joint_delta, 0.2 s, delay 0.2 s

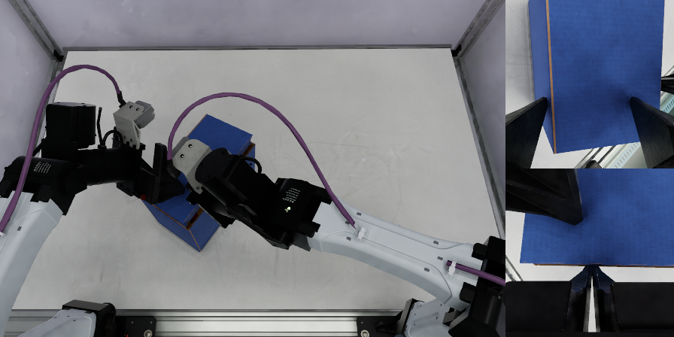R joints 62 94 81 -27 5 3, 222 87 204, 43 63 -65, 84 -55 2, 0. L joints -8 70 62 -45 36 5, 263 171 207, 39 -66 -64, -53 -73 42, 88. Camera -25 -3 869, 42 1 -91, 0 -100 -1

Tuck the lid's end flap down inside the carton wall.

R495493481552492502500 L451526515467431517500
